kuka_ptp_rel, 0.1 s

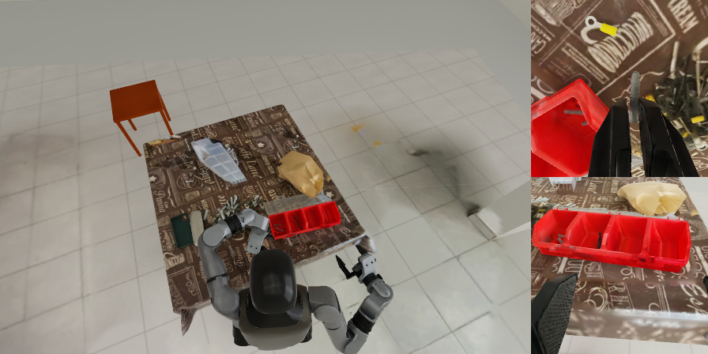R joints 23 -20 -68 -36 30 43 73, 166 -281 156, 89 37 -29, 37 -93 -4, 82. L joints -105 38 -92 11 12 -49 -67, 269 33 93, 10 0 -99, 37 93 4, 5. Camera -95 29 1126, 53 -3 -85, -6 -100 0

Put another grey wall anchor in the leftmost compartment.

L: PTP_REL {A1 -1.01, A2 -6.16, A3 1.16, A4 8.36, A5 5.65, A6 -4.29, A7 3.67}
L: GRIP(0.0)
